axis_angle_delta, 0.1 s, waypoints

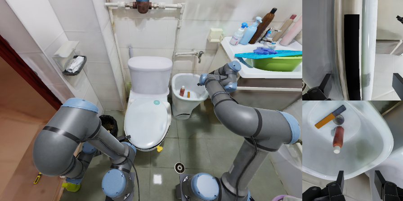R 728 -355 620, 37 37 -85, -72 69 -1, 48. L 294 203 435, 44 -87 -21, 10 -19 98, 87. Camera -65 45 1371, 62 1 -79, 3 -100 1

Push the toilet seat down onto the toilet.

right position: 0.1 0.0 0.0; rotation: -0.01 -0.57 0.82 0.6; gripper: 4.8
left position: -1.0 1.3 0.4; rotation: -0.59 0.55 0.60 0.4; gripper: 8.8
